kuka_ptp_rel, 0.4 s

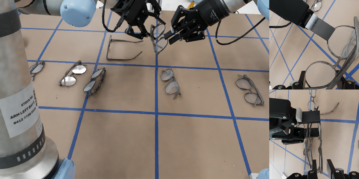R joints 92 -84 119 -129 -43 -3, 464 -28 191, 1 73 -68, 11 -68 -73, 20. L joints -94 -105 -117 -32 44 -227, 532 10 176, 15 -73 -67, -53 51 -68, 53. Camera -134 47 572, 69 4 -72, 6 -100 1

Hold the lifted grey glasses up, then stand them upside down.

R: PTP_REL {A1 0.30, A2 0.49, A3 0.09, A4 -0.81, A5 0.09, A6 0.34}
R: GRIP(0.3)
L: GRIP(12.6)
